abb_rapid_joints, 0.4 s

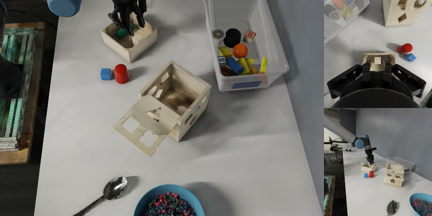R joints -181 -89 121 -135 -104 45, 494 68 93, 23 -25 -94, -73 -68 0, 40. Camera 542 -604 841, 2 45 -89, 100 -6 -1
MoveAbsJ [-180.6,-89.0,120.9,-135.4,-104.2,44.5], vmax, fine, tool0;
g_MoveTo 40.0;

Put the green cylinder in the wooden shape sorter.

MoveAbsJ [-180.6,-89.8,120.3,-134.3,-104.2,44.5], vmax, fine, tool0;
g_MoveTo 39.9;
